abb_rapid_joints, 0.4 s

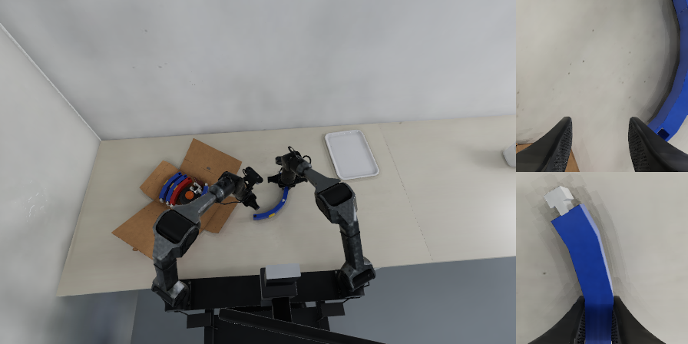R joints 23 128 -91 2 57 25, 398 -129 28, 0 0 -100, -5 -100 0, 18. L joints -37 111 -74 -6 42 21, 333 39 88, 17 -22 -96, -80 -60 0, 42. Camera -99 27 1070, 49 -3 -87, -7 -100 0
T_ROB_R: MoveAbsJ [22.9,127.9,-91.3,1.8,56.9,24.8], vmax, fine, tool0;
T_ROB_R: g_MoveTo 17.9;
T_ROB_L: MoveAbsJ [-36.9,111.1,-73.8,-5.9,41.6,21.2], vmax, fine, tool0;
T_ROB_L: g_MoveTo 42.3;

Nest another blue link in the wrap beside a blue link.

T_ROB_R: MoveAbsJ [22.9,127.8,-91.2,1.8,56.8,24.8], vmax, fine, tool0;
T_ROB_R: g_MoveTo 0.0;
T_ROB_L: MoveAbsJ [-45.9,115.1,-78.1,-4.2,42.4,16.5], vmax, fine, tool0;
T_ROB_L: g_MoveTo 45.5;
